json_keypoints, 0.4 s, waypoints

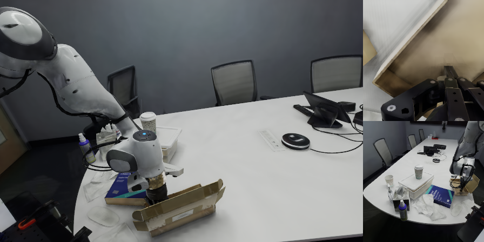R 426 -184 24, -5 -4 -100, 4 -100 4, 0. Camera 123 -544 644, 72 52 -46, 54 -84 -11
{"arm": {"points": [432.0, -179.3, 143.9, 425.8, -174.2, 23.8, 426.6, -194.2, 24.6]}}

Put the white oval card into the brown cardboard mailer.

{"arm": {"points": [412.7, -197.4, 147.6, 388.5, -216.6, 31.2, 389.7, -236.0, 35.9]}}
